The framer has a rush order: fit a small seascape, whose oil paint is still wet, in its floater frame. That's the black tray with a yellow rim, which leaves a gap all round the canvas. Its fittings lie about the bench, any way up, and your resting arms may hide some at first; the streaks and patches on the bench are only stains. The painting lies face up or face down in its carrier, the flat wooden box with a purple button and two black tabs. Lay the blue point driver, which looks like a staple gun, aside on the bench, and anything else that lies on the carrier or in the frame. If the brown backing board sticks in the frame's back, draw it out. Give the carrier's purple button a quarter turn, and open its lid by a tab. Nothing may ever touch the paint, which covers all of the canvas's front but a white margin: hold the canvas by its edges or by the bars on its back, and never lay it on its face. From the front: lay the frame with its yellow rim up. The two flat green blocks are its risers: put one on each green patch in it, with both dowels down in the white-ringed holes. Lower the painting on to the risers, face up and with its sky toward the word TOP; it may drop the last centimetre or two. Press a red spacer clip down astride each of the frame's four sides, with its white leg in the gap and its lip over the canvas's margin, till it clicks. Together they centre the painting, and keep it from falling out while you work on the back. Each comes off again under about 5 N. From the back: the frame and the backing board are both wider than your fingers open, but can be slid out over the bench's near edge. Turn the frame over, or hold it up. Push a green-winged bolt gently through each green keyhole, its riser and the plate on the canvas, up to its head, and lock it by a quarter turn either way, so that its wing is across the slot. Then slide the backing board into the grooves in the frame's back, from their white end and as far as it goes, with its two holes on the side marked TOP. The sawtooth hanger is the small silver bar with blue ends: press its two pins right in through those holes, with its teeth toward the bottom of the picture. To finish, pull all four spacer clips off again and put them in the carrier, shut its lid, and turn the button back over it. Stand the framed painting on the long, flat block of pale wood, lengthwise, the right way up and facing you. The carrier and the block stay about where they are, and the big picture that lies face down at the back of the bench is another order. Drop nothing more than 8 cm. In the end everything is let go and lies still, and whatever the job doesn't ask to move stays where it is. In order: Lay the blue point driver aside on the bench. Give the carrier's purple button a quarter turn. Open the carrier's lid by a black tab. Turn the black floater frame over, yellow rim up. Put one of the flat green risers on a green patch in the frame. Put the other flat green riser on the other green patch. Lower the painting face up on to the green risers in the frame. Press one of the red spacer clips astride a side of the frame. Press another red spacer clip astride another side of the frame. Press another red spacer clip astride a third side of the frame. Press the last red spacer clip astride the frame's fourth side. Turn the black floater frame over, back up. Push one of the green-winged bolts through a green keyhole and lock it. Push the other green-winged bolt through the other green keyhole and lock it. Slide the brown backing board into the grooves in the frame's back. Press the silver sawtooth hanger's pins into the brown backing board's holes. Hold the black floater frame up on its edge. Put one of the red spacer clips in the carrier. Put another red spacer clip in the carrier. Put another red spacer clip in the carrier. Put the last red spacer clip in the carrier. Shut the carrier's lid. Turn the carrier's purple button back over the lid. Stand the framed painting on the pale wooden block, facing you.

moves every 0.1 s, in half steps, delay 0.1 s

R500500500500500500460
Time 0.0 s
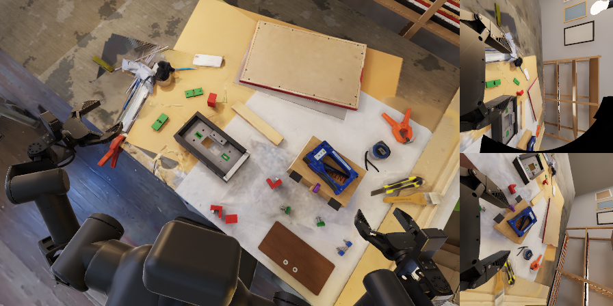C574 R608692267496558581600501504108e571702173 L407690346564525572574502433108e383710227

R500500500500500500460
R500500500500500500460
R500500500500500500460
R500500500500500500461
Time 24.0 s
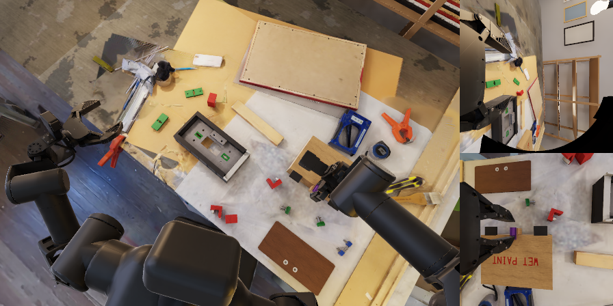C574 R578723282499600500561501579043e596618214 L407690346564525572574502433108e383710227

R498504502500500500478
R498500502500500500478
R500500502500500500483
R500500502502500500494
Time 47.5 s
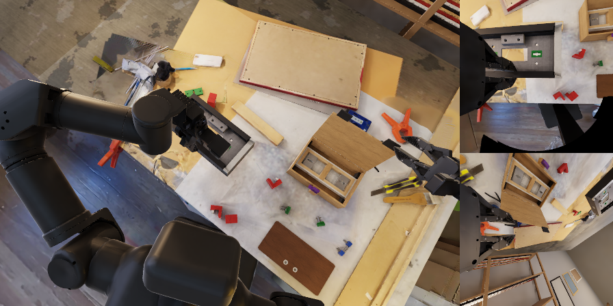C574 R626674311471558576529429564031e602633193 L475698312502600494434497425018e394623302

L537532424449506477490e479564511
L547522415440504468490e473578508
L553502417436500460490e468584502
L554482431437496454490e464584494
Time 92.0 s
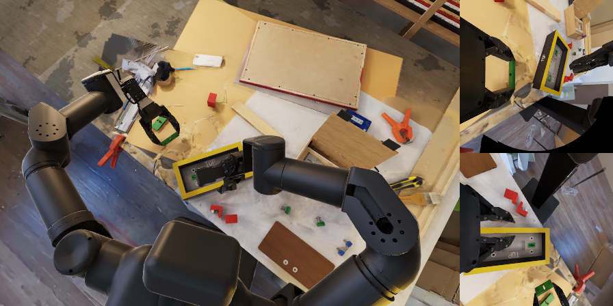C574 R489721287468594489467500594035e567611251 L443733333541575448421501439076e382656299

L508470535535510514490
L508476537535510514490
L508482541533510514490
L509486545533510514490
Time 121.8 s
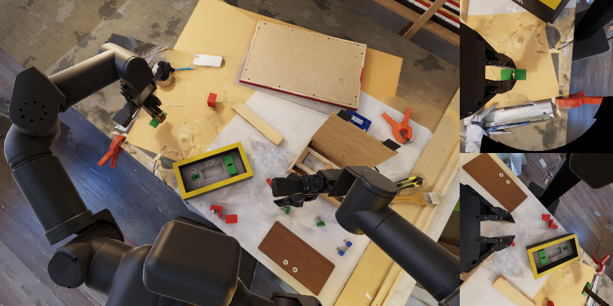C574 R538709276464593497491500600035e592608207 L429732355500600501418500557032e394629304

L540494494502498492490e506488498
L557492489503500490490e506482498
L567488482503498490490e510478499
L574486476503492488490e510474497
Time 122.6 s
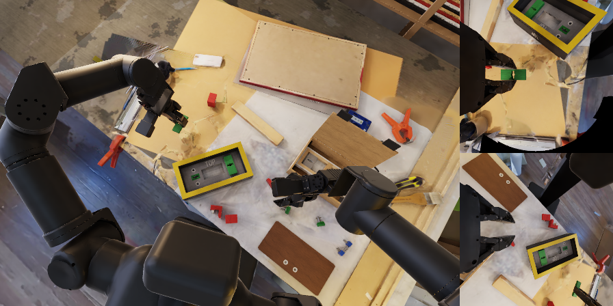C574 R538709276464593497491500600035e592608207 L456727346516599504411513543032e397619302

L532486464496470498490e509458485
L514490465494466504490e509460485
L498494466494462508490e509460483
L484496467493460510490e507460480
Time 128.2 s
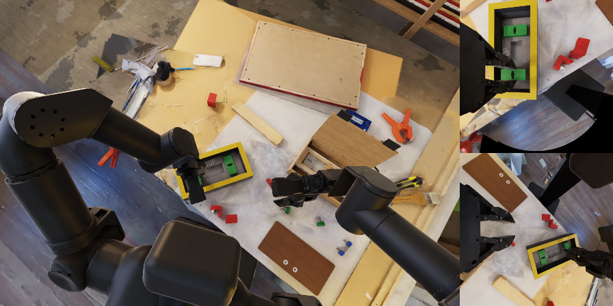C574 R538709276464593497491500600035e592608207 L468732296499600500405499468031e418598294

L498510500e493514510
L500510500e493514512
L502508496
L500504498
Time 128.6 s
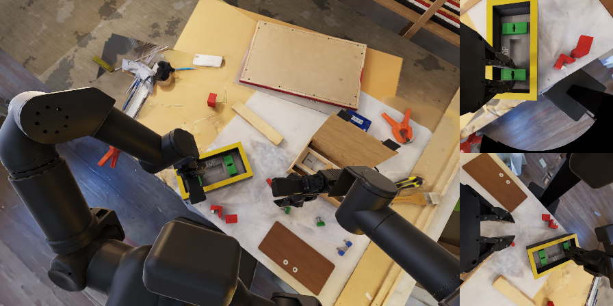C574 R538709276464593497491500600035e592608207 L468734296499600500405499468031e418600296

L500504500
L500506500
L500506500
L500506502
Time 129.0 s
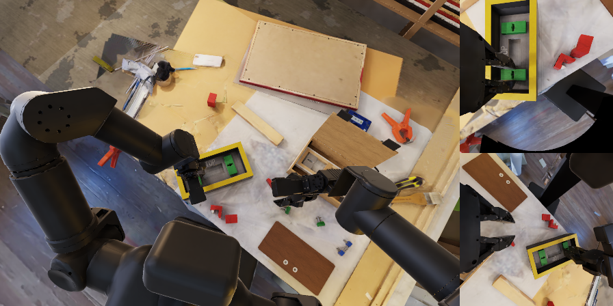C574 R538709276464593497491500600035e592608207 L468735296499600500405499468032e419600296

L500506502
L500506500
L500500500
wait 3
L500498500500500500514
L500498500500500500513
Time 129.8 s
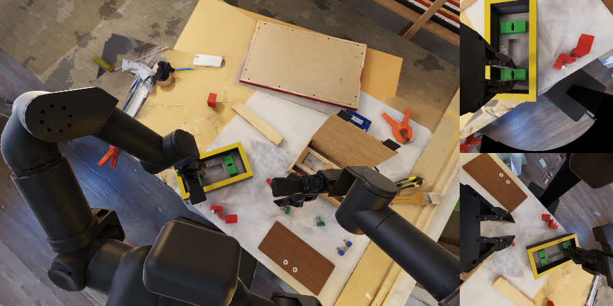C574 R538709276464593497491500600035e592608207 L468735296499600500405499468032e419601296

L500500500500500500511
L500500498500500500505
hold
hold
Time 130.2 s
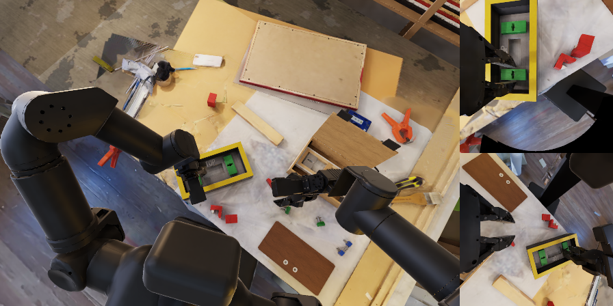C574 R538709276464593497491500600035e592608207 L468735297499600500405499468043e419600296

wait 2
L500484500
L500468500
L502446502
L502434502
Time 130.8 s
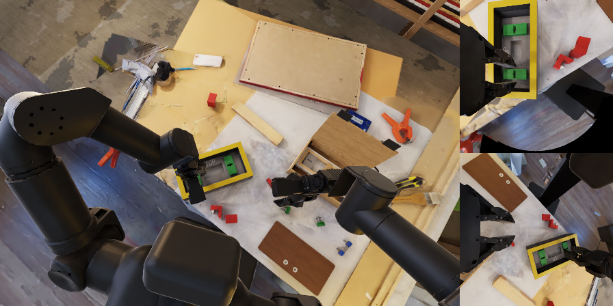C574 R538709276464593497491500600035e592608207 L467729296498600500405498468043e416597294

L504458504
L504486502
hold
hold
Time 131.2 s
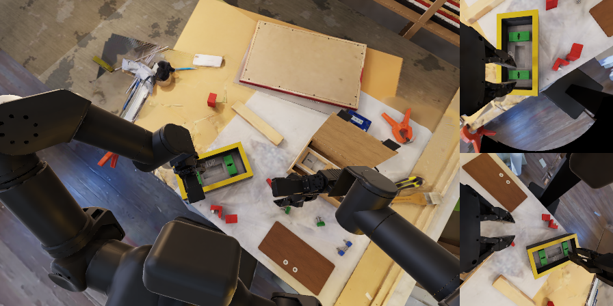C574 R538709276464593497491500600035e592608207 L468724296499600500405499468043e413594290

hold
R504500506502498498500e500500502
R513500525508496498500e500500508
R525500550514492497500e497500516
R542504569518488493500e496502526
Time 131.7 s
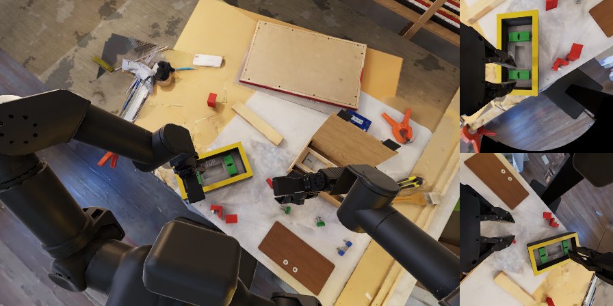C574 R540709282465594501487494599035e592608209 L468724296499600500405499468043e413594290

R553506579523482491500e496504532
R563508584523478487500e494506538
R571512578521474485500e493510544
R576516571519468483500e493514546
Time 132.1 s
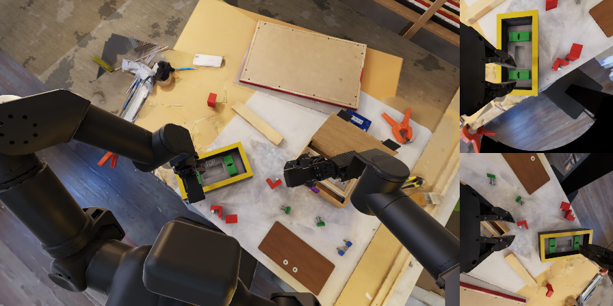C574 R553710299472595512469479593035e590609216 L468724296499600500405499468043e413594290

R581524557515466481500e491516548
R584530541509466479500e491518550
R587536521503464478500e489522547
R584538505497464478500e489524545
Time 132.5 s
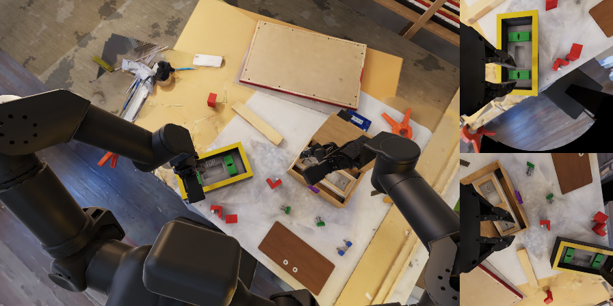C574 R568715307482597515445478581035e589612224 L468724296499600500405499468043e413594290

R583538491493468480500e489524543
R577534483489472481500e490524539
R572530476487478481500e492524534
R558524475489482487500e492520528
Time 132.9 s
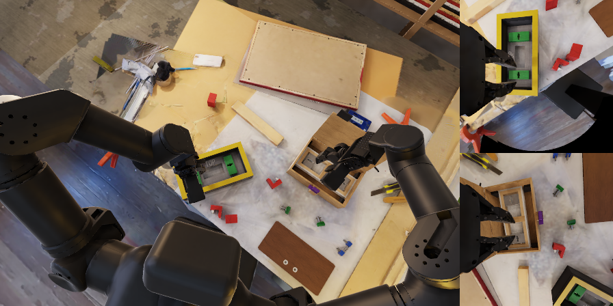C574 R587722303496600505424494565035e587617233 L468724296499600500405499468043e413594290

R541516480490486491500e493516522
R527510486492492494500e495510514
R508504494e498506506
hold
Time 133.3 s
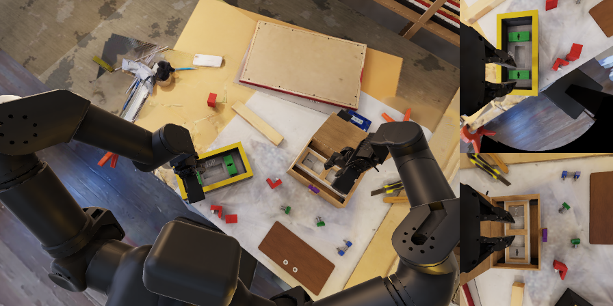C574 R593724300500600500420500560035e586619236 L468724296499600500405499468043e413594290

hold
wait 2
R498508502
R496514502
R496518502
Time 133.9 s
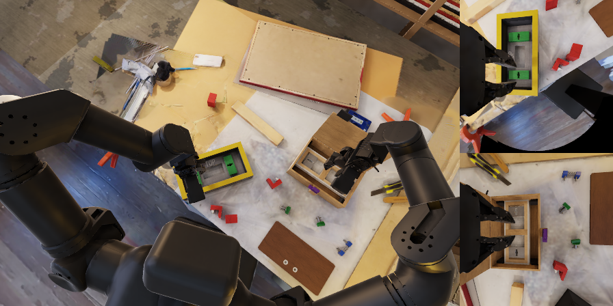C574 R593725301500600500420500560035e586620237 L468724296499600500405499468043e413594290

R494516500
R494514500
R496512502
R498512500
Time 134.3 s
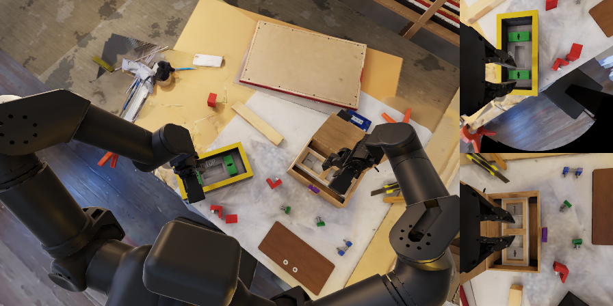C574 R592728300500600499420500560035e586621237 L468724296499600500405499468043e413594290

R498510502
R498510502
R498510502
R500508502
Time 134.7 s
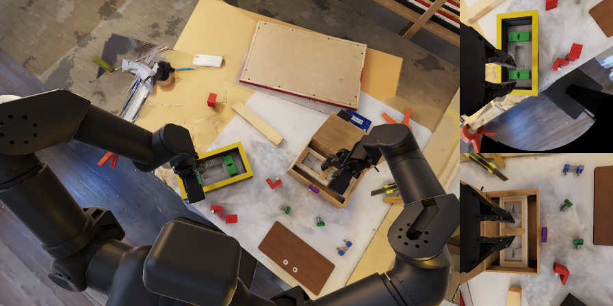C574 R592730300500600499420500560035e586622238 L468724296499600500405499468043e413594290

R498506502
R500506502
R498508500
R498508500
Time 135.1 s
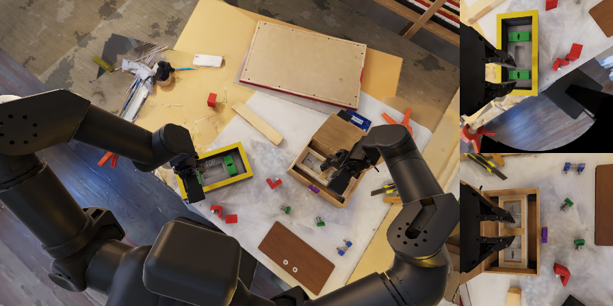C574 R592732301500600499420500560035e586623238 L468724296499600500405499468043e413594290

R498508502
R498508502
R500508502
R500508502
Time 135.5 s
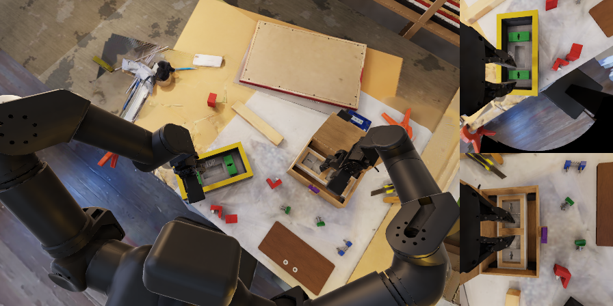C574 R592733300500600499420500560035e586623238 L468724296499600500405499468043e413594290

R498506502
R498504502500500500465
R498502502500500500465
R500500502500500500475
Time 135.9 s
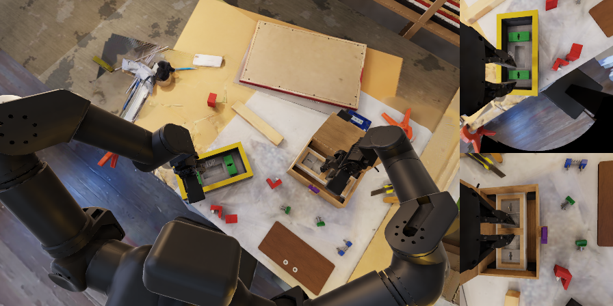C574 R592734300500600499420500560020e586624238 L468724296499600500405499468043e413594290

R500500502500500500481
R498500500502500500481
R498500500502500500481
hold
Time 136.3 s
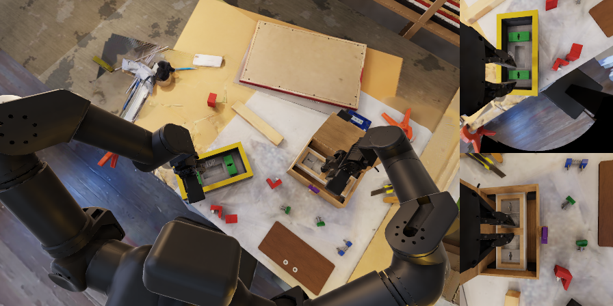C574 R592734301500600500420500560020e586624238 L468724296499600500405499468043e413594290

hold
hold
hold
R500488500 L500500500500500500540
R500476500 L500500500500500500540
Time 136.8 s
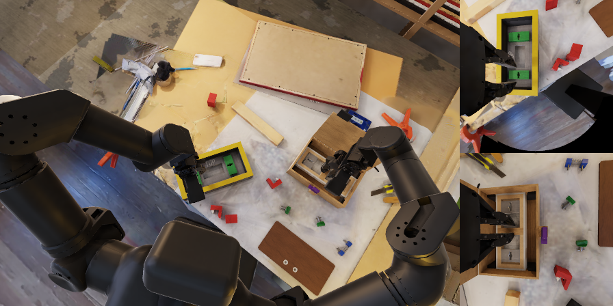C574 R592733301500600500420500560020e586623238 L468724296499600500405499468053e413594290

R500470500 L500500500500500500540
R502470500 L500500500500500500537
R502480500 L500500500500500500525
R504478500 L500500500500500500515
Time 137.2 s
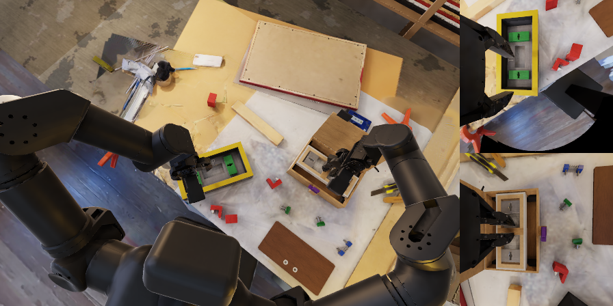C574 R591729301500600500420500559020e586621237 L468724296499600500405499468098e413594290

R502472500 L500500500500500500505
R502468502
R504468500
R504468500
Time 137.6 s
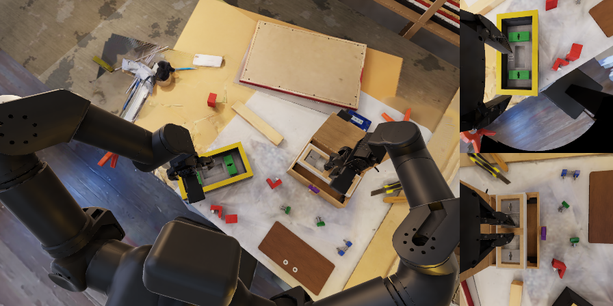C574 R591723301500600500420500559020e586618236 L468724296499600500405499468108e413594290

R504468502
R504476500
R504476500
R502472500
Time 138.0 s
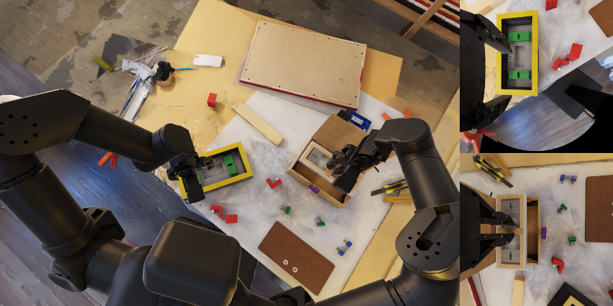C574 R591718300500600500420500560020e585616234 L468724296499600500405499468108e413594290

R502468502
R502468502
R504470500
R504472500
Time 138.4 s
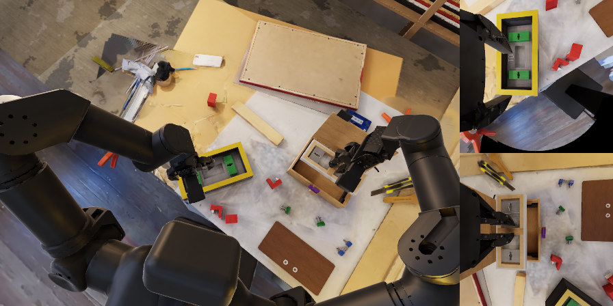C574 R591713301499600500420500560020e585614234 L468724296499600500405499468108e413594290

R502474502
R502484502
R504486500
R502484498
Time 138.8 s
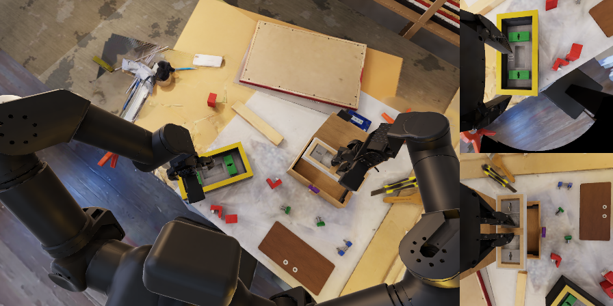C574 R591708300500600500420500560020e584612233 L468724296499600500405499468108e413594290

R502480502
R502482500
R504484500
R502486500
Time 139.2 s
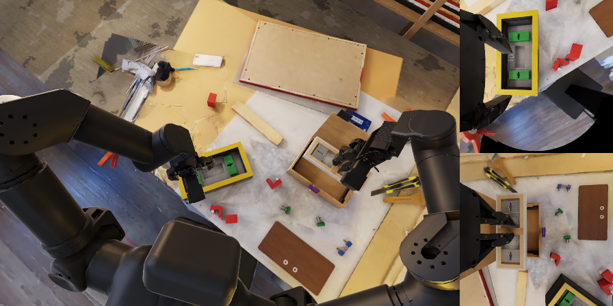C574 R591705301500600500420500560020e584611233 L468724296499600500405499468108e413594290

R502486500
R502488500
R502488500
R502490500
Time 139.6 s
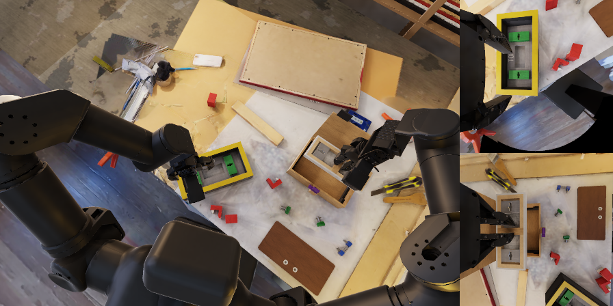C574 R591703301500600500420500560020e584610233 L468724296499600500405499468108e413594290

R502490500
R502490500
R502490500
R502490500
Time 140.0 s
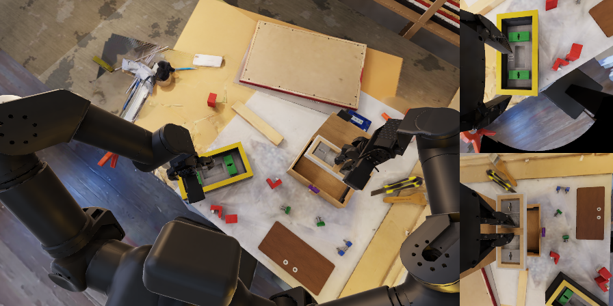C574 R591702301500600500420500560020e583610233 L468724296499600500405499468108e413594290

R502490500
R502490502
R502490500
R502490500
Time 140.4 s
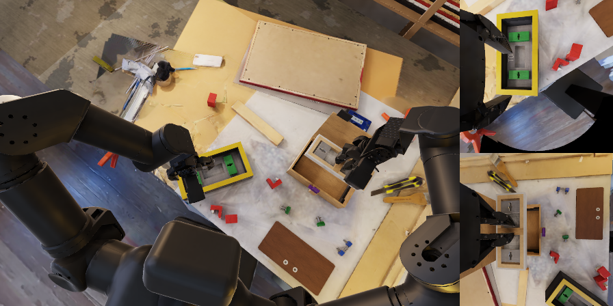C574 R591700301500600500420500560020e583609233 L468724296499600500405499468108e413594290

R502490500
R502494500
R502496500
hold
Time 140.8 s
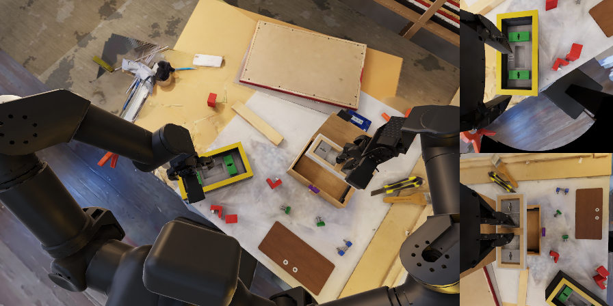C574 R592699301500600500420500560020e584610233 L468724296499600500405499468108e413594290

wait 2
R482506503500500506490e504508504
R431522514500502526490e516530503
R368534522503506550490e532558500
R332526522506510568490e545578489
R327498520505516578490e549590479
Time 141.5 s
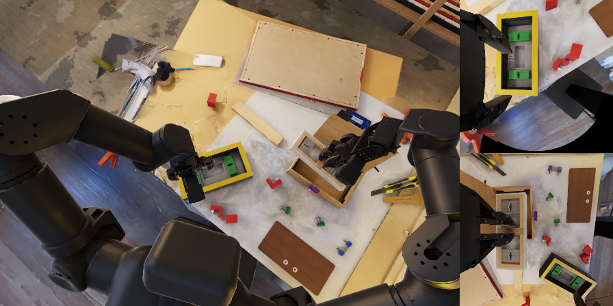C574 R573703304475597503425478562020e587617232 L468724296499600500405499468108e413594290

R351462519503520582490e546596471
R391434515501522578490e540590462
R435426512502522566490e533576456
R470432506501518550490e524556459
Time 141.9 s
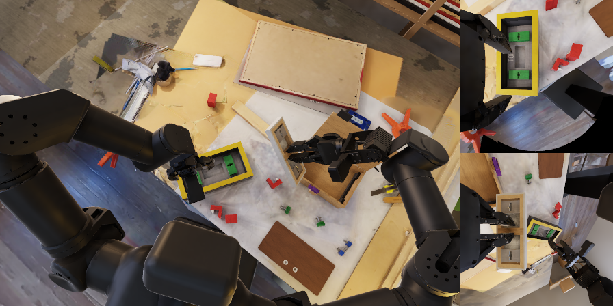C574 R544691309424564514462440571020e596635225 L468724296499600500405499468108e413594290

R490456501500510530490e514534473
R496484500501504510490e505514490
hold
hold
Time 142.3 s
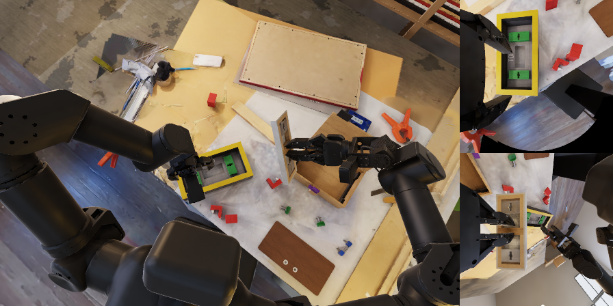C574 R542686309418554518473436572020e598640221 L468724296499600500405499468108e413594290

R500496502
R502496502
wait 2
R492498500498500504490e500504502
R472498494493498514490e500514504
R445502485486496527490e500530506
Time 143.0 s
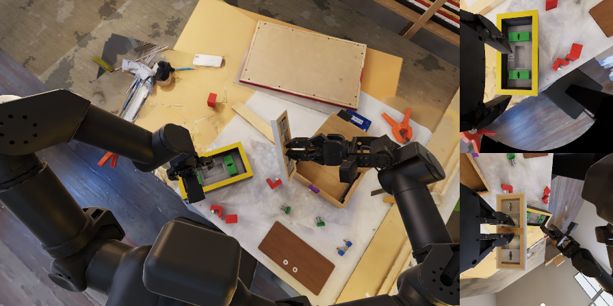C574 R541685309416552518475436573020e598641221 L468724296499600500405499468108e413594290

R419502475478496537490e498542506
R406498466469494546490e498554504
R402486458465492556490e496566502
R404482456458492564490e492574498
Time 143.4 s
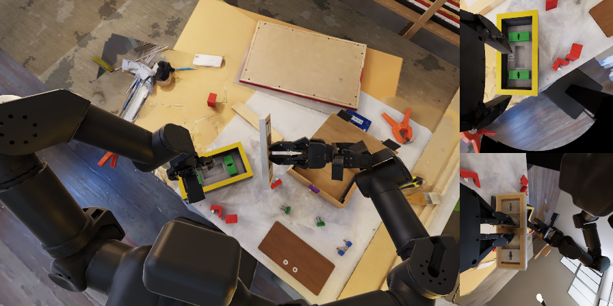C574 R523681303403522507494446584020e598652222 L468724296499600500405499468108e413594290

R413474455452492569490e490580491
R429468454448492571490e489582483
R447462457448490573490e485582475
R466462464448490571490e484580469
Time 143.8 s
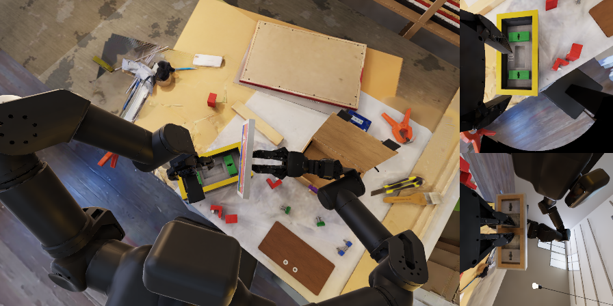C574 R509673295404472503509481598020e596667219 L468724296499600500405499468108e413594290

R484466471448490569490e482574463
R499470476452490567490e480568459
R507476480456492561490e480560459
R515484485463494554490e482548459
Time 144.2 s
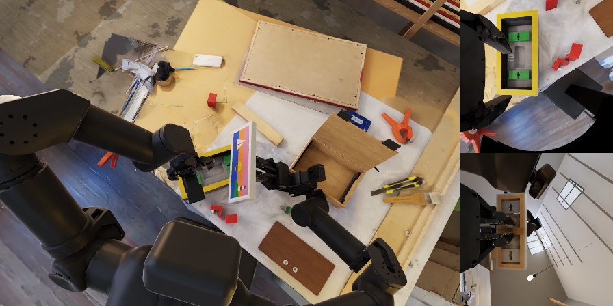C574 R509666292428433516502520598020e592680212 L468724296499600500405499468108e413594290

R517490487471494544490e484538465
R513494491478494533490e488528473
R508496492489496519490e493516482
R502498494498498508490e496508492
